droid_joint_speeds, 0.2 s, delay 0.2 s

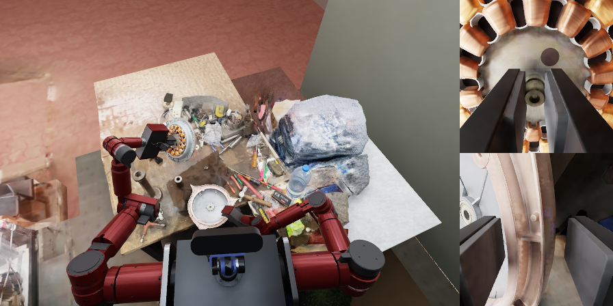R joints 160 -89 -33 96 21 -49 -12, 330 -13 23, 38 46 -80, -45 -67 -59, 38. L joints -144 -101 102 -98 -30 106 104, 562 221 406, 47 -60 -65, -39 51 -76, 11. Camera -87 0 1315, 53 -3 -85, -6 -100 0

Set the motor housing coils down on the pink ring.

[0.13, 0.16, 0.20, 0.53, 0.11, -0.38, -0.09, 0.52, 0.00, 0.00, 0.00, 0.00, 0.00, 0.00, 0.00, 1.00]
